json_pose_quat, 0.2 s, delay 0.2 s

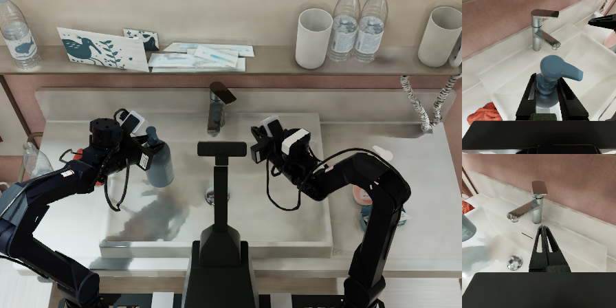R 361 -82 230, 82 52 -23, 53 -85 1, 0. L 304 165 261, 68 -56 -47, -64 -77 0, 29. Camera -498 -22 1404, 56 0 -83, 0 -100 0
{"right": {"position": [0.361, -0.082, 0.230], "rotation": [0.168, -0.753, -0.221, -0.597], "gripper": 0.000}, "left": {"position": [0.304, 0.165, 0.261], "rotation": [0.174, 0.807, -0.291, 0.483], "gripper": 0.029}}

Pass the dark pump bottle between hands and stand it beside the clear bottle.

{"right": {"position": [0.381, -0.063, 0.225], "rotation": [0.154, -0.752, -0.191, -0.611]}, "left": {"position": [0.286, 0.284, 0.266], "rotation": [0.108, 0.830, -0.188, 0.513], "gripper": 0.000}}
